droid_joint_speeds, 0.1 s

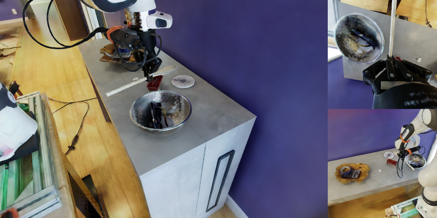R joints -10 8 7 -149 -5 157 -7, 437 -21 119, 0 -1 -100, -15 99 -1, 9. Camera 199 -530 439, 38 67 -64, 84 -53 -6

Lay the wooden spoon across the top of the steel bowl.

[-0.33, -0.01, -0.15, -0.01, 0.19, 0.03, -0.61, 1.00]
